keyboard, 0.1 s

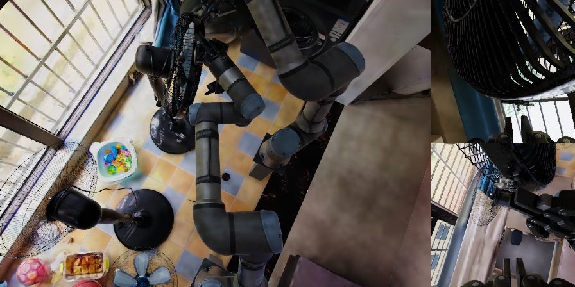R -35 725 593, -59 33 -73, 80 27 -53, 10. L -54 806 579, -56 4 83, -81 -24 -53, 13. Camera 1929, 0 97 26, 100 0 0

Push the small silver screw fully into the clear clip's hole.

R> d1 r1 w1 z41 L> d2 s3 z41
